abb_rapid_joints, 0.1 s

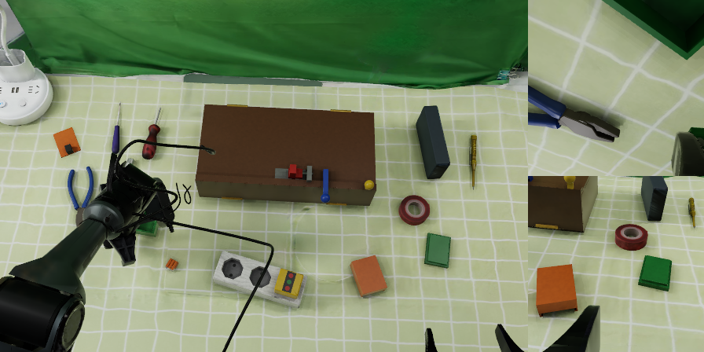R joints 4 1 1 2 22 -4, 176 -286 136, 92 8 -38, 11 -99 5, 100. L joints -15 106 -68 23 65 40, 318 305 55, -7 37 -93, -90 -43 -10, 18. Camera 11 9 1027, 42 3 -91, 7 -100 0
T_ROB_R: MoveAbsJ [4.0,1.4,1.1,2.0,22.5,-4.4], vmax, fine, tool0;
T_ROB_R: g_MoveTo 99.8;
T_ROB_L: MoveAbsJ [-14.6,106.5,-67.7,22.7,65.3,40.3], vmax, fine, tool0;
T_ROB_L: g_MoveTo 18.3;

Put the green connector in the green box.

T_ROB_L: MoveAbsJ [-12.6,104.3,-68.8,17.4,62.0,34.5], vmax, fine, tool0;
T_ROB_L: g_MoveTo 13.3;
